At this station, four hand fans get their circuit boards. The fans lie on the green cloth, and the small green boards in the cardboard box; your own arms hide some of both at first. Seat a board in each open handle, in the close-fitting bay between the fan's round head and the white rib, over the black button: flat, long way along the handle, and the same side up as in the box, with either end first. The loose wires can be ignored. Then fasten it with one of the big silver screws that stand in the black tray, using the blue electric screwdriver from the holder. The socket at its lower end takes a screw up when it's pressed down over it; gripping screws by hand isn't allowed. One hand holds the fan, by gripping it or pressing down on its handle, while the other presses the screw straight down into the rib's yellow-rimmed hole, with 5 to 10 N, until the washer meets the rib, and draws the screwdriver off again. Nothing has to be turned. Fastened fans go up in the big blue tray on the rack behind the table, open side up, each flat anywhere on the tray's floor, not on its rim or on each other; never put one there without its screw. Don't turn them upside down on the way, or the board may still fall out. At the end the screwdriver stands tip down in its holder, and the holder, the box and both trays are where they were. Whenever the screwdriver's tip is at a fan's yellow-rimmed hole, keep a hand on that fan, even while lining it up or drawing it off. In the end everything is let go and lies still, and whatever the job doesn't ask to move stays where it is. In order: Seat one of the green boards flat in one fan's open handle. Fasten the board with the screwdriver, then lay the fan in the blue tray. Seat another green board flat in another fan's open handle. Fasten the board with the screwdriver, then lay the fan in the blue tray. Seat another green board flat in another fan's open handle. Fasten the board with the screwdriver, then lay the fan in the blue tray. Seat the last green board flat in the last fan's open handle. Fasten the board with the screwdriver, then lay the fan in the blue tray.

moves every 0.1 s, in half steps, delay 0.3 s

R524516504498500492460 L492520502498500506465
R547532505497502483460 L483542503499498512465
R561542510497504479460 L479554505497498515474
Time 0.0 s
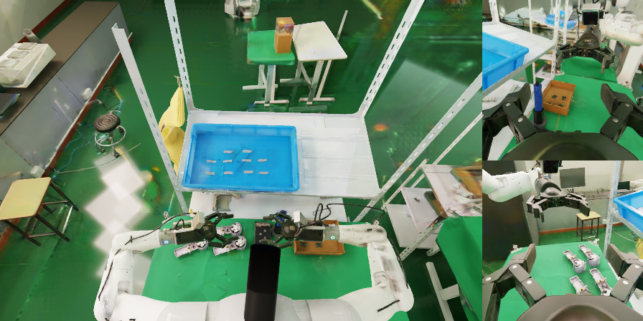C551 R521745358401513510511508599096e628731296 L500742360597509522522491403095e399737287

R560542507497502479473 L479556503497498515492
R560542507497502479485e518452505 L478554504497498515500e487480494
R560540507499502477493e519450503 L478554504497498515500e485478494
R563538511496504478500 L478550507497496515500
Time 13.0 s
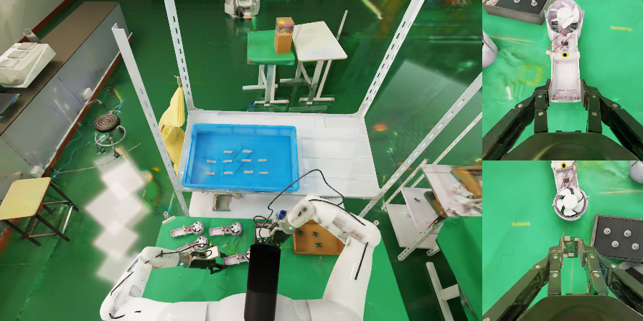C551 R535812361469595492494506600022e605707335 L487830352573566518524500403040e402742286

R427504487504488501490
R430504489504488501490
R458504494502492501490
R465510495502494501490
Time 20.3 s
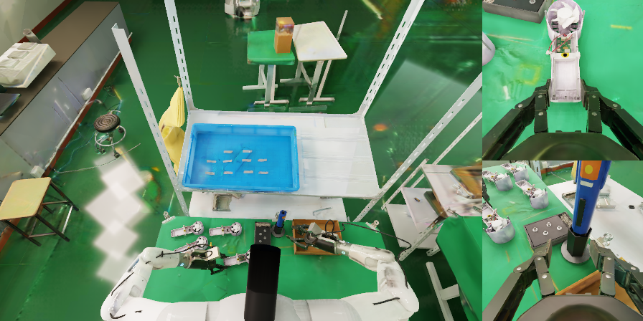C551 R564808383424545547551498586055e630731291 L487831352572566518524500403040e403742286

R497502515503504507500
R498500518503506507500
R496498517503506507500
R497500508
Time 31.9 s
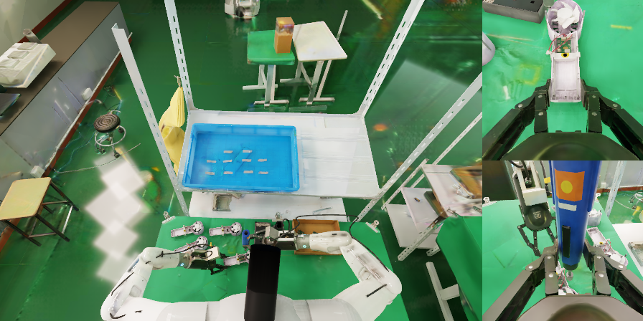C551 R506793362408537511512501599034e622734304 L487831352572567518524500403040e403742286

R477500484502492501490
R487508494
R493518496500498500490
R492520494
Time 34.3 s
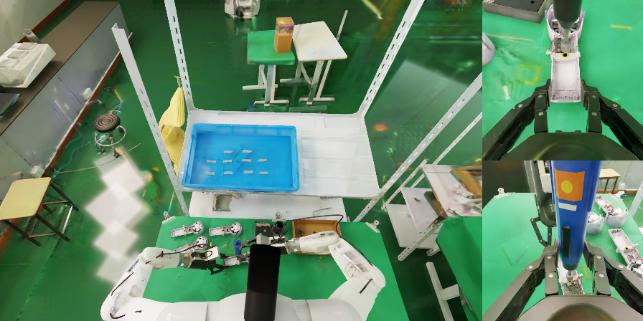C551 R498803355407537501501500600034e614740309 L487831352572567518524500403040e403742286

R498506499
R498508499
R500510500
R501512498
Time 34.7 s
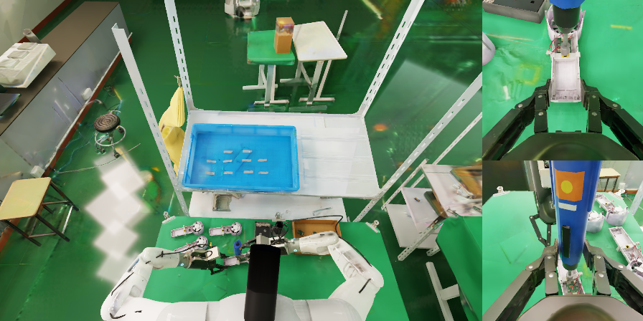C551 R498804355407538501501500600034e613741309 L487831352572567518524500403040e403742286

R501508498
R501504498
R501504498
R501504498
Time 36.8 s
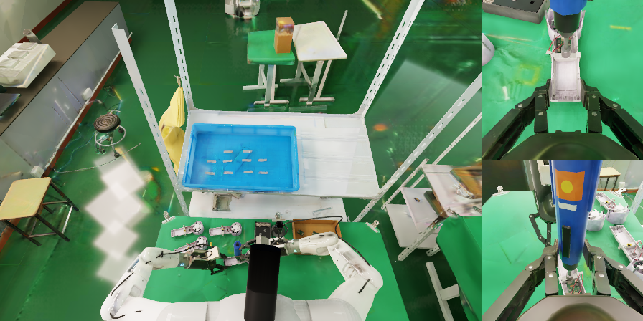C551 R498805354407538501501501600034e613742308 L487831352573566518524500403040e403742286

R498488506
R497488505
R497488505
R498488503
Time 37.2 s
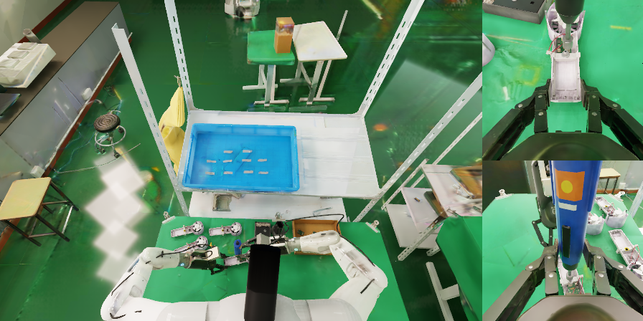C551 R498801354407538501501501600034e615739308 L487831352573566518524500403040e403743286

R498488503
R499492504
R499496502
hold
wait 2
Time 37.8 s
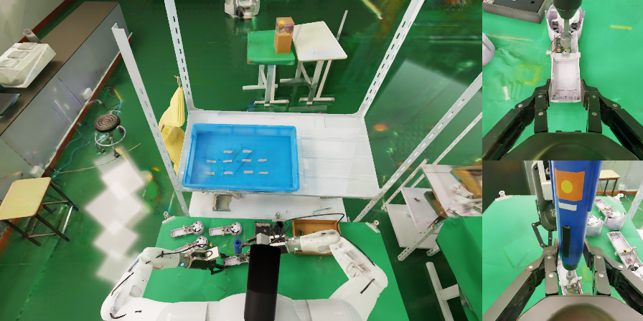C551 R498799355407537501501500600034e616739308 L487831352573566518524500403040e403743286

R500470500
R502442501
R510432510502502501490
R519438515501504498490
R535452526501510498490
R547466537503514499490
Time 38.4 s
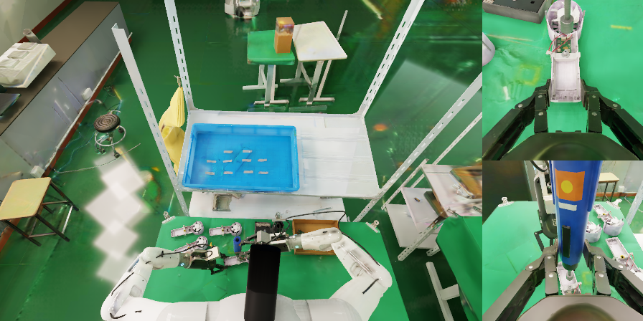C551 R498791355407537501501501600034e619735308 L487831352573566518524500403040e403743286

R558486542500518500490
R556492543500518500490
R557498544498520499490 L489472498500504500490
R561498546498520499490 L482446495
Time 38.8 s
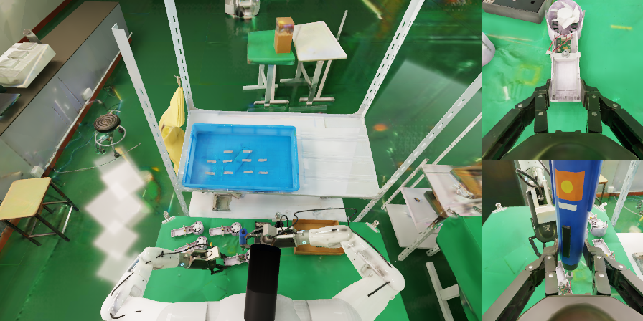C551 R505782360407537508509500600034e624729305 L487831352573566518524500403040e402742286

R560498543500518500490 L481428499502504497490
R560498543500518500490 L484428499
R560498543500520500490 L492428504503502495490
R561498546501520498490 L500428507504502493490
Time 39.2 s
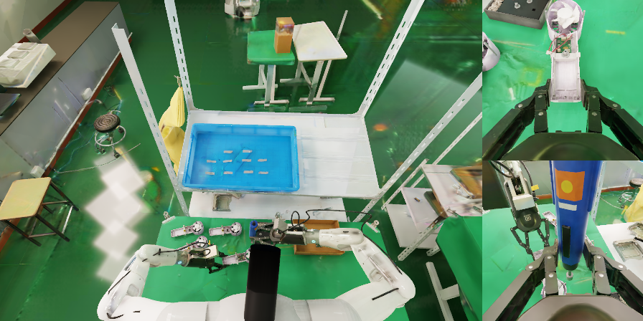C551 R515781368409537519520501598034e628727300 L486826352573566517523500403040e401740286

R561498546500518500490 L509430511503502492490
R559496545500518500490 L516428516501502491490
R560498543498520499490 L519430518502502489490
R560498543498518499490 L519430518504500491490
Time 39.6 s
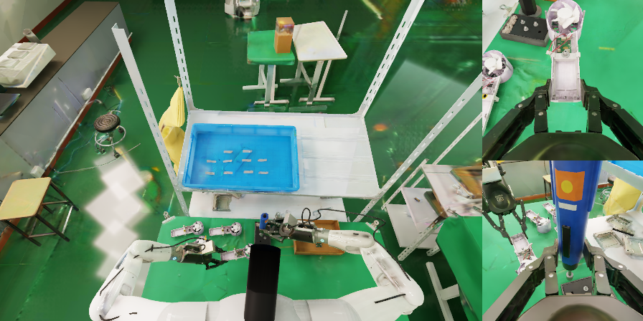C551 R528780378413537532534500594034e632724294 L485811352576563517521501402040e397734286

R560496543500518500490 L520432516504500491490
R562498544500520500490 L520430516504502491490
R558508542500518500490 L519432518502502489490
R558516542500518500490 L521430519502500489490
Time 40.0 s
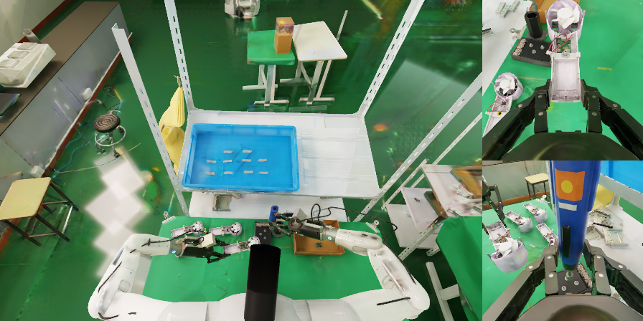C551 R540779387417537543546501589034e634722291 L489797356580558517520501402040e397732289

R537542527500512500490 L522430517502500489490
R518562512500506500490 L523430516504502491490
R502550501 L523430516502502489490
R498524499 L523430516502502489490
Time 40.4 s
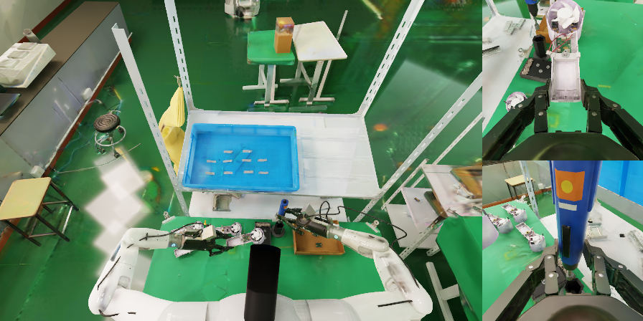C551 R552781395423537553557500582034e634723289 L493784360584552518520501402040e397730292

R499510502 L522430517501500491490
R500514500 L522430517501500491490
R498514499 L525432520503500492490
R498514499 L526434522503500492490
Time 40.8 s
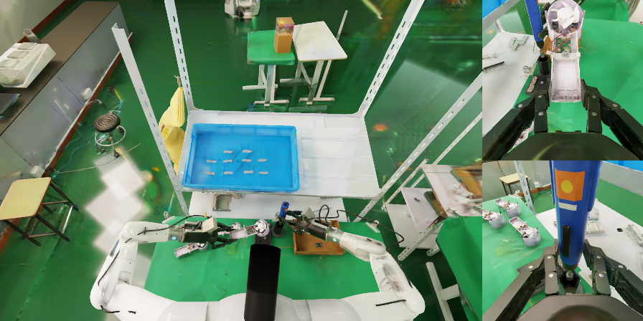C551 R553789396424537554558500581034e632728290 L497771363587546518520500402040e398728296

R498514499 L525436527503498492490
R498514499 L526438530503496492490
R498516499 L527444535502496494490
R500514500 L528448541501496496490e509478530
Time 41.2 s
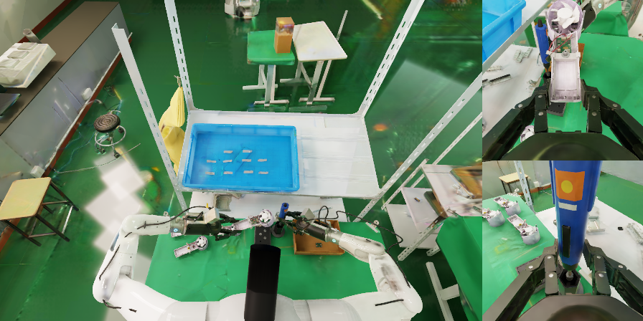C551 R553791396424537554558500581034e631729290 L502757368589541519521500402040e399726300

R498514499 L528454548501494498490e510478531
R499514497 L530456549501492498490
R499514497 L531464555503490499490
R500514500 L530472556502490501490
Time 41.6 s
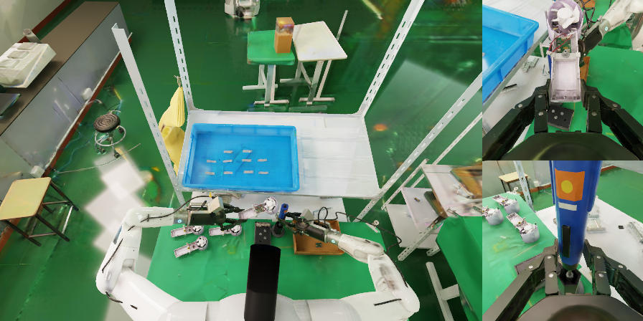C551 R553794396424537554558500581034e630731291 L507747375590538522524499403040e401723306

R498514499 L530478559502490501490
R498514499 L531482562502490504490
R498514499 L528490565501488506490
R498514499 L527490567501486506490
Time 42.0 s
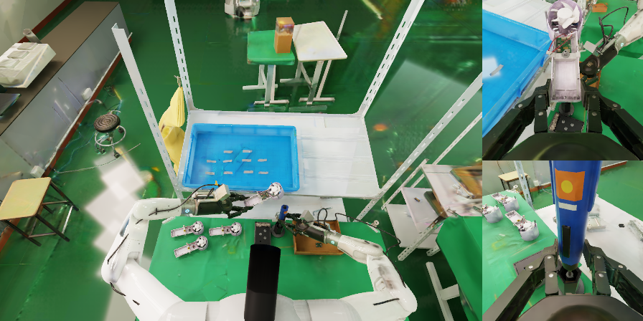C551 R553796396424537554558500581034e629732291 L513740387588538529532499405040e404719313

R498514499 L526496566501486506490
R498514499 L527498564501486506490
R498514499 L528498565501486506490
R498514499 L528498565503486507490
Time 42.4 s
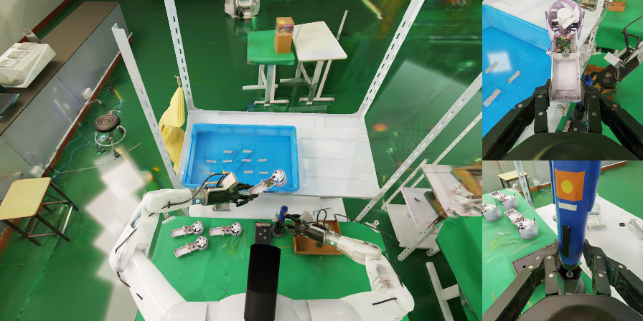C551 R553799396424537554558500581034e628734292 L518738400584540537541500409040e410716320

R498516499 L528496565502484508490
R497516498 L526498566502484508490
R497514498 L527496567502486508490
R499514497 L527500567500484507490
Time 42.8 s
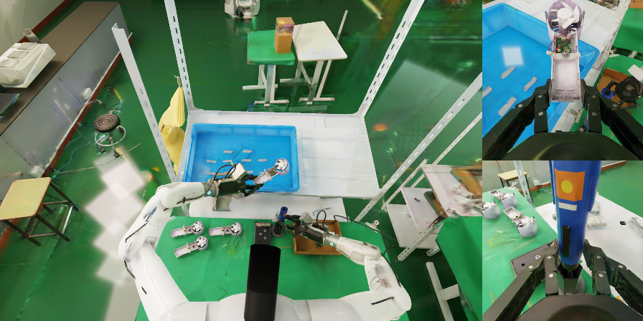C551 R553801396424537554558500581034e627735293 L523738412578543545549501413040e415713326

R499516497 L528496565502482508490
R498514499 L528498565503482509490
R498514499 L526504566503484509490
R498514499 L525512563502484508490
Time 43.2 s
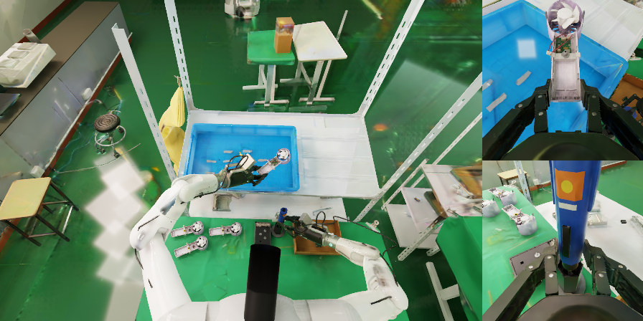C551 R553803396424537554558500581034e625737293 L528738427569548555561503421040e426707334

R498514499 L522530553500486507490
R498512499 L520544545500488507490
R498512499 L510556531499492504490
R497510501 L508556517501496503490
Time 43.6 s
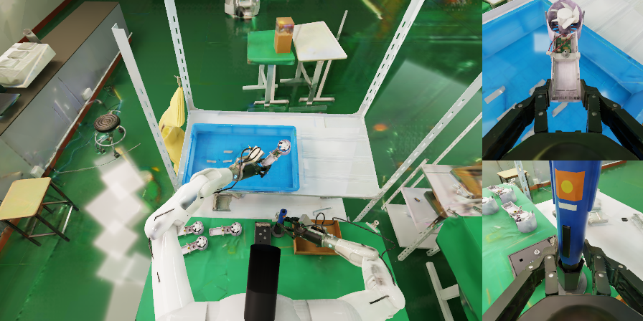C551 R553806396424537554558501581034e624739294 L533739440558551563570508429040e437703340

R497508501 L502548511499496502490
R498504499 L501528506e502500501
R498504499 L501522503e497496501
R498506499 L499520504
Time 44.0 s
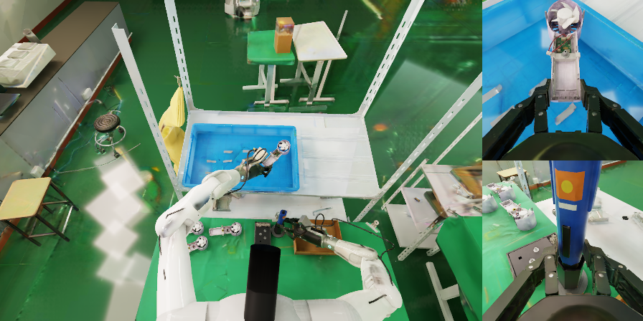C551 R553808396424537554558501581034e622740295 L535749446553553566574510433040e444706341

R497504501 L496522507499498502490
R497504501 L496524502
L500518500
R498504499 L500520500500498500490
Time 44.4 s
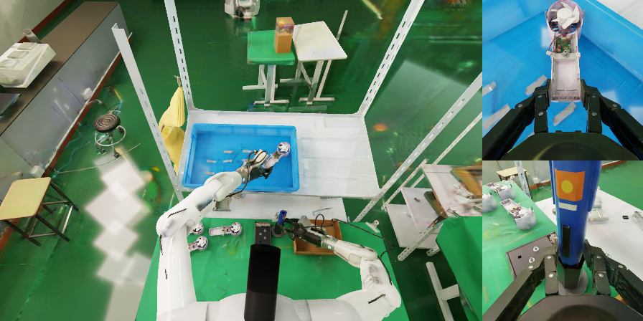C551 R553809396424537554558501581034e622740295 L535753447553553566574510433040e444707341

L501520503
R498502499 L502520501
L500512500e497496501
L498506499e497492501
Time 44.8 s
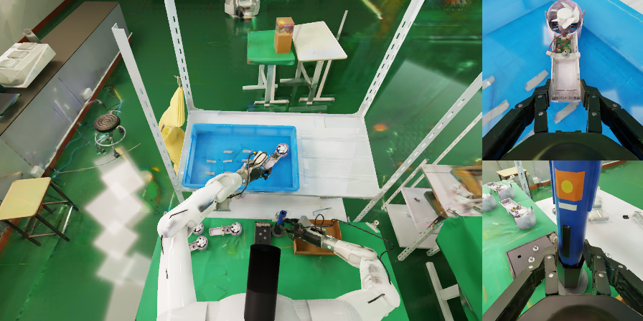C551 R553810396424537554558501581034e621741296 L535756447552553567575510435040e445708341

hold
hold
hold
R500500500500500500514 L497500501500500500521
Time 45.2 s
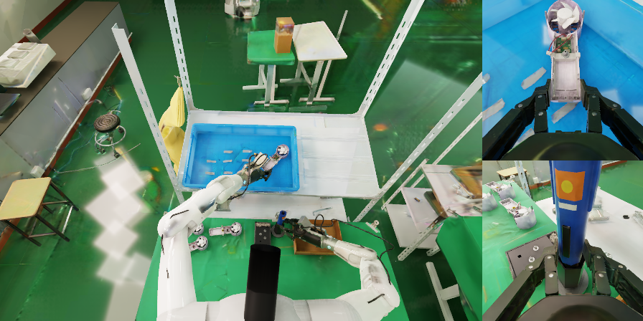C551 R553810396424537554558501581034e621741296 L535758447552553567575510434040e445708341

R500500500500500500511 L500500500500500500521
R500500500500500500510 L500500500502500501518
L498502499500500500505
hold
hold
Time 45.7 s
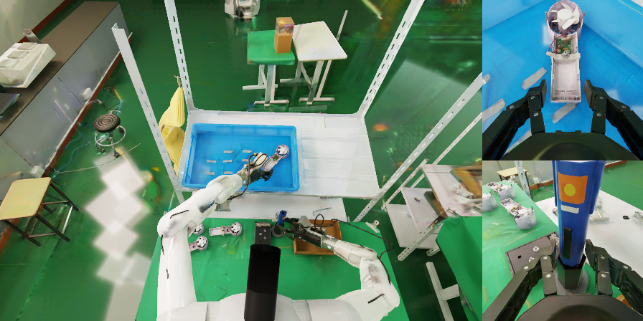C551 R553809396424537554558500581043e621741296 L535758447552553567575510434057e444708341

hold
R509502494 L496474495
R515502488 L491446489
R522502486 L487424487
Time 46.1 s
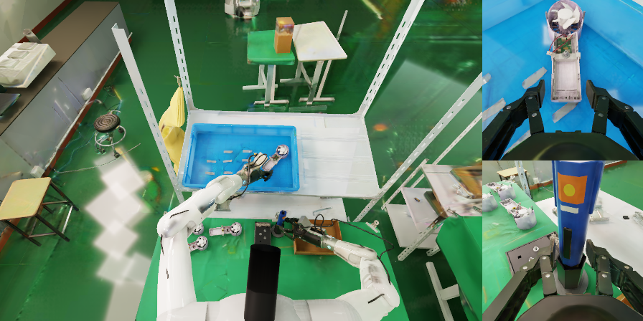C551 R553809396424537554558500581045e621741296 L535758447552553567575510434059e444708341

R525502485 L487426484
R525502485 L480434477499506497500
R523502484 L475438469499510494500
R523500484 L461458461498510492500
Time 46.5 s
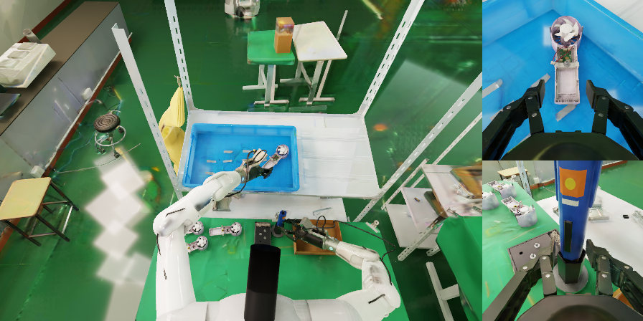C551 R555810394424536554558500581045e622741295 L533748445552553567575510434059e441703341

R523500484 L457470454498510492500
R523500487 L450488449497510491500
R523502487 L449498446498510489500
R523500487499500497500 L449502446498510489500
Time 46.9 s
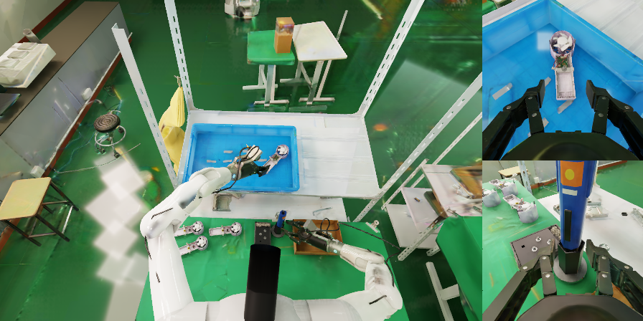C551 R559810391424536554558500581045e623740294 L528738438558551563570507429059e432699338

R522500489 L448502448498510492500
R524500490498500496500 L451498447498510492500
R526502491497500493500 L451500447497510491500
R527502492498498492500 L451500447497508491500
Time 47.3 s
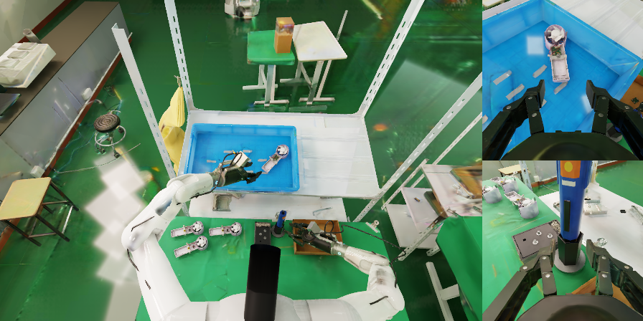C551 R563810389424537554558500582045e624739293 L518737428566548558565503424059e418704330

R527504489497498493500 L449500446497508491500
R526502494496498492500 L450500445498508492500
R527502496495498489500 L449500446498506492500
R527502499496498488500 L451500447498504492500
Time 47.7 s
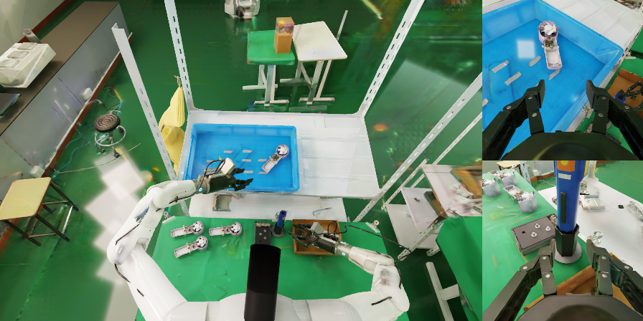C551 R568810387426541553557499582045e626736292 L508736417573544552559499419059e408708321

R527502499496498488500 L452500446498504492500
R526502501495496489500 L452500446499506494500
R526502501495496489500 L452502446499504494500
R525502502495498487500 L450502449499502494500
